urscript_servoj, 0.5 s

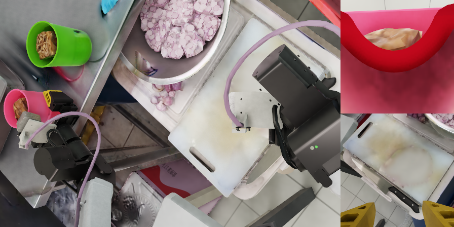R joints 19 78 80 -66 -30 -44, 261 -53 247, 19 59 -78, 94 -34 -3, 47. L joints 29 101 58 41 0 1, 463 490 241, 87 49 -5, 49 -87 -2, 77. Camera 212 -288 960, 14 52 -85, -31 -79 -53
servoj([0.3292, 1.3680, 1.3941, -1.1489, -0.5188, -0.7608]) # right
rq_move(127) # right
servoj([0.5112, 1.7709, 1.0166, 0.7074, 0.0052, 0.0123]) # left
rq_move(47) # left

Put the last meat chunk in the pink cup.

rq_move(126) # right
servoj([0.5188, 1.7776, 1.0135, 0.7346, 0.0052, 0.0096]) # left
rq_move(157) # left
